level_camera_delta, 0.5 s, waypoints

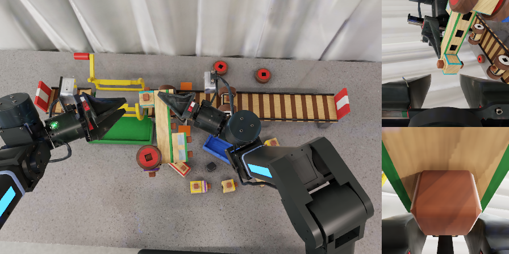R -66 566 267, -90 -12 43, 1 -97 -24, 31. L -152 540 232, 83 25 50, -24 97 -8, 46. Camera 845, -1 94 33, 100 1 0

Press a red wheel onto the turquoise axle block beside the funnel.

R482499508475503511469 L505509478503501490501
